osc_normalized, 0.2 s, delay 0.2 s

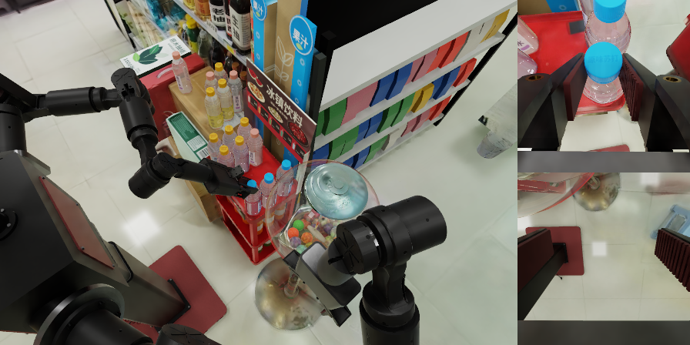R 329 -462 352, 1 2 -100, -2 -100 -2, 86. L 448 -112 193, 56 -9 -83, -18 -98 -1, 29. Camera 182 -476 1038, 32 39 -86, 76 -65 -1

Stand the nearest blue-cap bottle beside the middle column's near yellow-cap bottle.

[0.000, 0.000, 0.000, 0.000, 0.000, 0.000, -1.00, -0.001, 0.002, 0.054, 0.000, 0.000, 0.000, 0.51]
